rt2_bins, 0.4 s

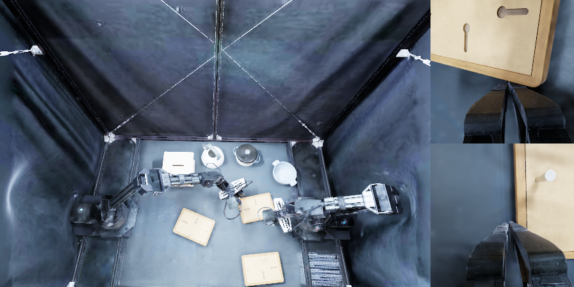R -11 -280 27, -5 35 -94, 98 19 1, 0. L 108 -151 12, -17 -61 -77, -31 78 -55, 0. Camera -215 15 1235, 45 -2 -89, 1 -100 2

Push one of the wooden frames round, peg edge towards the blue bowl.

0 160 121 128 128 127 117 255 114 142 129 127 129 121 255
